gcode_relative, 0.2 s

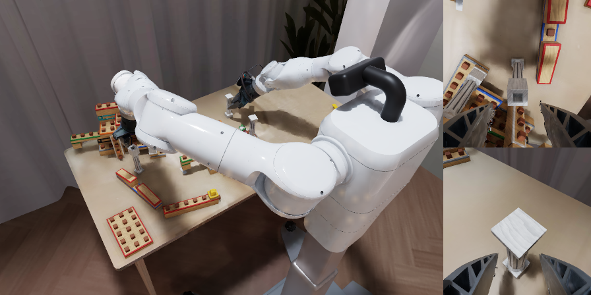R 676 -152 62, 55 43 -71, 62 -79 0, 45. L 600 326 173, 24 7 -97, -27 96 1, 51. Camera -238 542 957, 57 -40 -71, -58 -82 0

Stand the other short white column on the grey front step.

T1 G91 G1 X0.0 Y0.6 Z-1.8 A0.0 B0.0 C0.0 S44.3
T2 G91 G1 X0.0 Y0.0 Z0.0 A0.0 B0.0 C0.0 S51.5
